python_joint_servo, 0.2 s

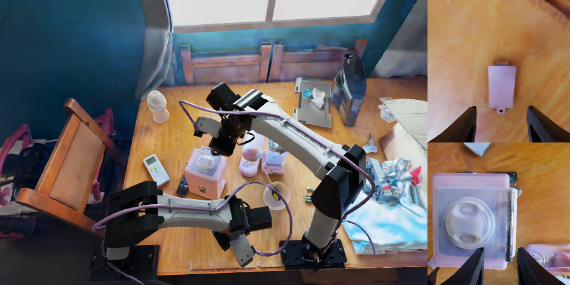R joints 42 102 100 -69 -12 -25, 274 -10 229, 10 36 -93, 93 -35 -4, 27. L joints -82 112 74 -52 -1 67, 52 -45 42, 2 1 -100, -51 86 0, 42. Camera -120 -10 861, 55 1 -83, -3 -100 -3
right.servo_j([0.727, 1.781, 1.749, -1.212, -0.206, -0.440])
right.gripper.move(0.027)
left.servo_j([-1.429, 1.957, 1.288, -0.903, -0.017, 1.174])
left.gripper.move(0.042)

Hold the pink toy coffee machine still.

right.servo_j([0.730, 1.794, 1.777, -1.197, -0.177, -0.418])
left.servo_j([-1.427, 1.971, 1.307, -0.922, -0.005, 1.192])
